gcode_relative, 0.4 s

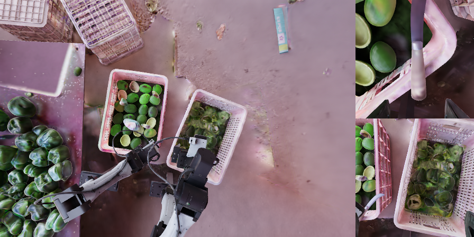R 272 -242 665, 46 0 -89, -2 -100 0, 98. L 183 -21 380, 2 1 -100, -63 -77 -2, 50. Camera 327 -151 1360, 8 -3 -100, 15 -99 4

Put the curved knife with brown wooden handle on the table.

T2 G91 G1 X-0.1 Y-0.4 Z-0.2 A0.1 B0.1 C-0.2 S49.5
